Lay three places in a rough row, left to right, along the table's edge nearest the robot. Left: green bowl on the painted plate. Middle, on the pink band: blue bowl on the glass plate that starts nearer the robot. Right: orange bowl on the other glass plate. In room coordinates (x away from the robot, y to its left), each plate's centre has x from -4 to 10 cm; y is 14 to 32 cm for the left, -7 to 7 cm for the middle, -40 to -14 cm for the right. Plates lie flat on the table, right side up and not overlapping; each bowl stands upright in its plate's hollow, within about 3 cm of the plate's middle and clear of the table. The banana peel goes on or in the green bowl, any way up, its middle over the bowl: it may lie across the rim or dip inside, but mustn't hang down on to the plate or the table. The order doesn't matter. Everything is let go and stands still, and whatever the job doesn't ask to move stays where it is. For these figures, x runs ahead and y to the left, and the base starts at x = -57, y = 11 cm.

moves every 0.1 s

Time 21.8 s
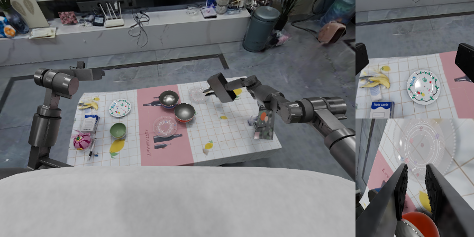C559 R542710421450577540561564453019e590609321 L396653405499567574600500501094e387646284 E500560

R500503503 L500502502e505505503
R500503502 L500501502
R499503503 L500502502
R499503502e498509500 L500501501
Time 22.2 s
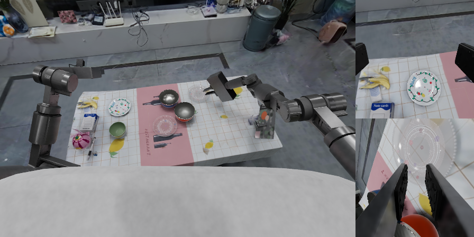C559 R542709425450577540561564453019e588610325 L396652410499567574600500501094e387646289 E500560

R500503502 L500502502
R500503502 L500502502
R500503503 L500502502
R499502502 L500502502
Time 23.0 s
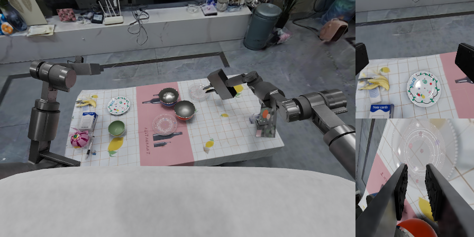C559 R543707420450577540561564453018e589609319 L397649404499567574600500502094e389644285 E500560

hold
hold
hold
R499502499e500503499
R495505497500501500500e500509495
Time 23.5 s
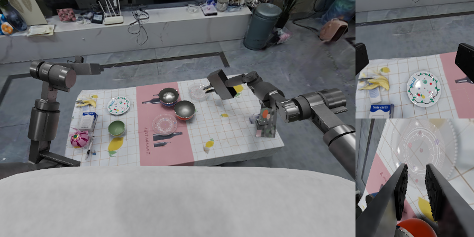C559 R542707420450577540561564453018e589611318 L397649404499567574600500502094e389644285 E500560

R491509495499503500500e500518489
R489514491499504500500e500523485
R487515490500505500500e500527480
R488514489500507500500e499531475
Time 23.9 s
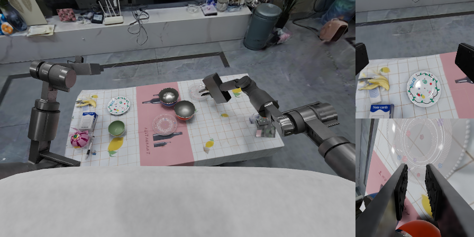C559 R536712417452577543557564448018e589621311 L397649404499567574600500502094e389644285 E500560

R490511489501509500500e499534470
R494507489503511501500e498536466
R498503489504512502500e499536463
R502499489504513503500e499532463
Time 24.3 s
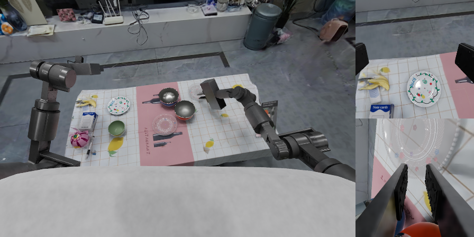C559 R534713413459574554545568442018e588636296 L397649404499567574600500501094e389644285 E500560

R507494490505513503500e499529463
R511491491505513503500e499525464
R513489491505512503500e499521468
R512489492505510503500e500517472
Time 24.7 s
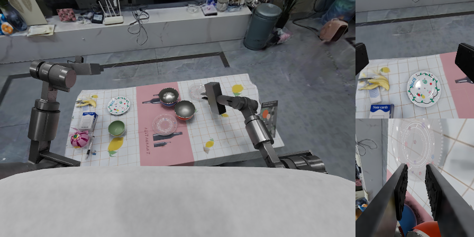C559 R539707410468567567530574440018e588646282 L397649404499567574600500501094e389644285 E500560

R510491493503508502500e500512480
R506495496502504501500e500507489
R501499498e500503496
hold
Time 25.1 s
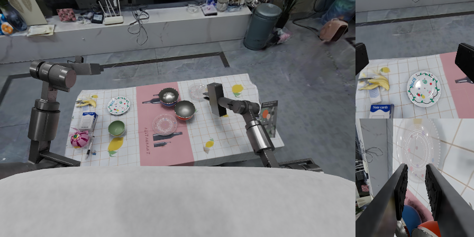C559 R541705409470565570525576440018e588648277 L397649404499567574600500501094e389644285 E500560

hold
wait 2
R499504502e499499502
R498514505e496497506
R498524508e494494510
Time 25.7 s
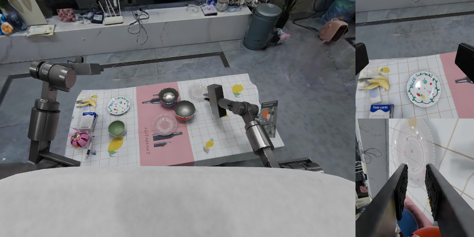C559 R542710410471565570526576440018e588648279 L397649404499567574600500501094e389644285 E500560

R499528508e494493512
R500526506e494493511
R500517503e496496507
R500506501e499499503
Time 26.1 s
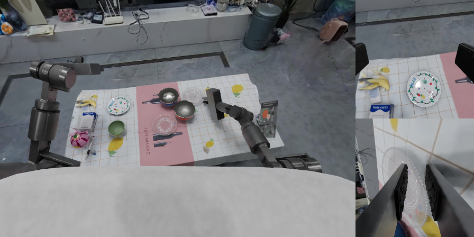C559 R542719412471565570525576440018e586645282 L397649404499567574600500501094e389644285 E500560

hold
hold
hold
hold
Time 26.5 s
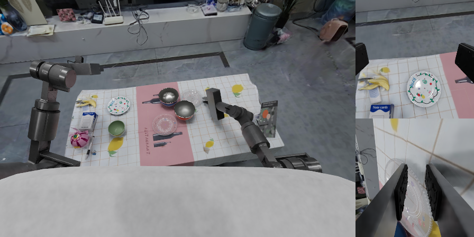C559 R542719412471565570525576440018e586645282 L397649404499567574600500501094e389644285 E500560

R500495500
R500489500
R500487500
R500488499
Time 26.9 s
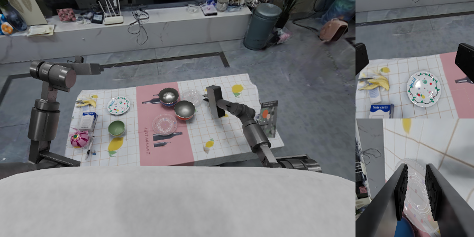C559 R542714413471564571525577441018e586646281 L397649404499567574600500501094e389644285 E500560

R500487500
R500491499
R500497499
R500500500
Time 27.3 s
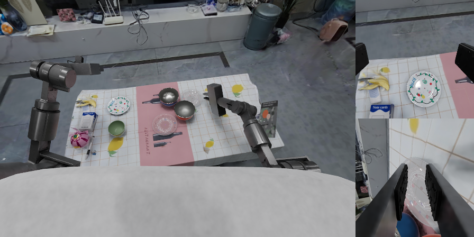C559 R542710413471564571525577441018e585646280 L397649404499567574600500501094e389644285 E500560

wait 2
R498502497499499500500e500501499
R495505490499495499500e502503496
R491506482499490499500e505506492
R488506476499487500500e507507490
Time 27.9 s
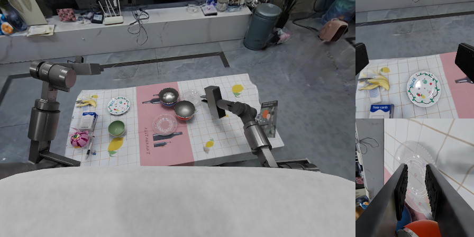C559 R538711408465565567531576442018e586647279 L397649404499567574600500501094e389644285 E500560

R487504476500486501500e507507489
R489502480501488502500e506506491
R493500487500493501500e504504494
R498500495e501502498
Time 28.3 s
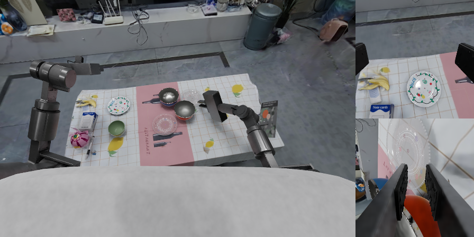C559 R534712399453565560540576449018e588649275 L397649404499567574600500501094e389644285 E500560

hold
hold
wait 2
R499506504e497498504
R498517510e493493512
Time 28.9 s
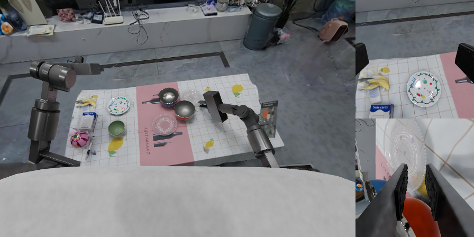C559 R535715400454566560541575449018e588649276 L397649404499567574600500501094e389644285 E500560

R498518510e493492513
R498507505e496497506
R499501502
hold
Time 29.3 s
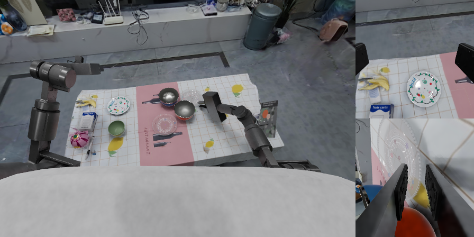C559 R534718402454566560540576448018e586647279 L397649404499567574600500501094e389644285 E500560

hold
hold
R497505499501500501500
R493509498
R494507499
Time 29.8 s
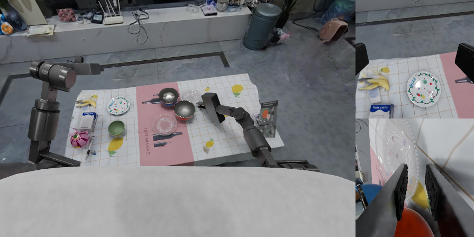C559 R533720402453565560540576449018e585647280 L397649404499567574600500501094e389644285 E500560

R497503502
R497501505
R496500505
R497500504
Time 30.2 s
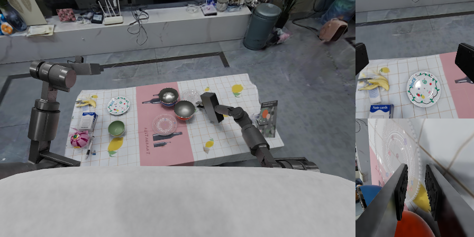C559 R532721403453565560540576449018e585645281 L397649404499567574600500501094e389644285 E500560

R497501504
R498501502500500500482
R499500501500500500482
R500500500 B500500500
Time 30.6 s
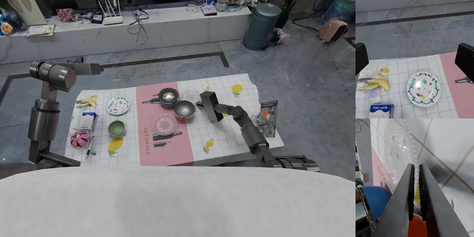C559 R531720405453564561539577449004e584645283 L397649404499567574600500502094e389644285 E500560

R500500500
R498501501
hold
hold
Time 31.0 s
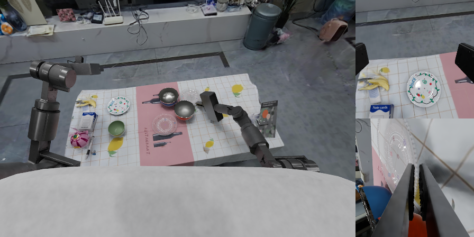C559 R531720405453564561539577449004e584645283 L397649404499567574600500501094e389644285 E500560

hold
R503496503
R505492506
R504493505500500499496
R502491503
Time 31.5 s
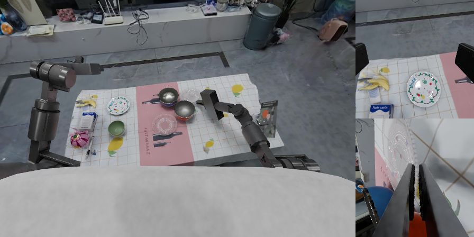C559 R531717406453564561539577449003e584644283 L397649404499567574600500501094e389644285 E500560

R501488501
R501487500
R501488500
R500488501
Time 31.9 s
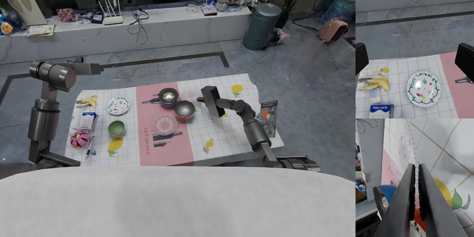C559 R532711407453564561540577449003e585645282 L397649404499567574600500501094e389644285 E500560

R500489501
R501494500
R501500500
hold
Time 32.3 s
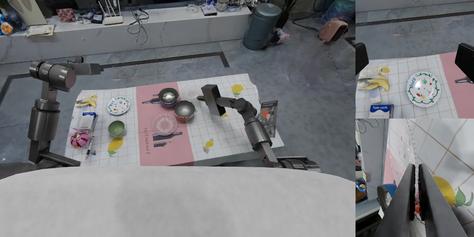C559 R532709407453564561540577449003e585645282 L397649404499567574600500501094e389644285 E500560

hold
hold
hold
R518498499499499500498e512503500
R559491495498497501498e538507497
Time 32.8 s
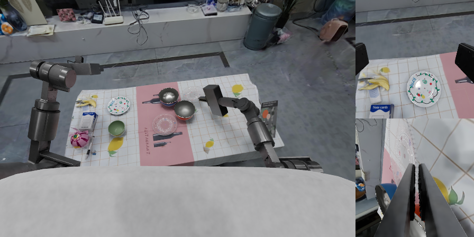C559 R534709406453565559540576449003e587646282 L397649404499567574600500501094e389644285 E500560

R586483489498494501498e557508493
R570484489499495500498e548505494
R530493494e520502496
R505499498
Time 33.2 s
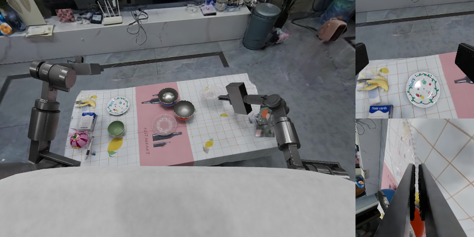C559 R562703403449566556543575450003e605647280 L397649404499567574600500501094e389644285 E500560

hold
hold
hold
R500505488500497500498e502505492
R499513455500491500498e508515469
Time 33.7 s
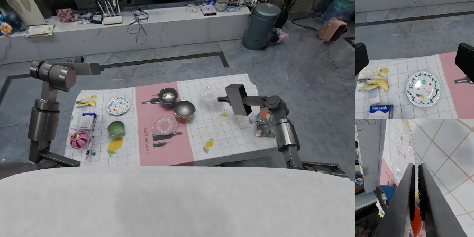C559 R560704398446565553545576453003e606649275 L397649404499567574600500502094e389644285 E500560

R498520416499484500498e515524443
R497522388499478499498e519524426
R495514379501476500498e519519421
R496506393501479501498e516511430
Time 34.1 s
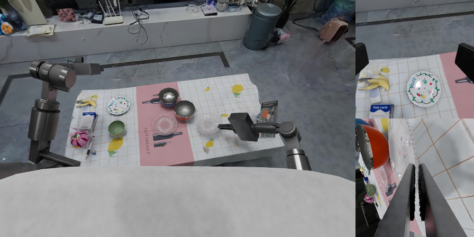C559 R558709357433565537557576468003e612657250 L397649404499567574600500501094e389644285 E500560

R498502429500487501498e511505455
R500501473500496500498e505502482
R500501496
hold
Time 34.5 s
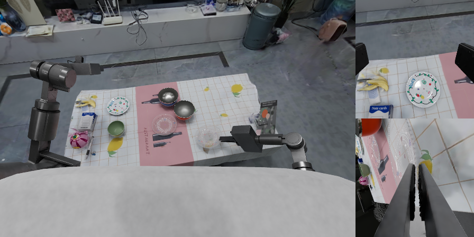C559 R557710339429565529560576475003e614658238 L397649404499567574600500501094e389644285 E500560

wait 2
R500507500
R500513500
R500514499
R500514499
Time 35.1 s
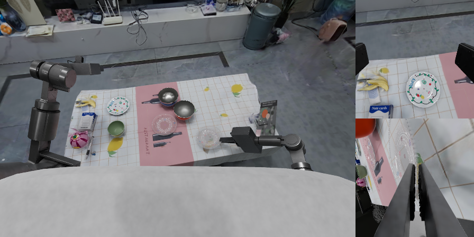C559 R558714340430565529560576475003e614658238 L397649404499567574600500501094e389644285 E500560

R500514500
R500514500
R500511500
R500508499
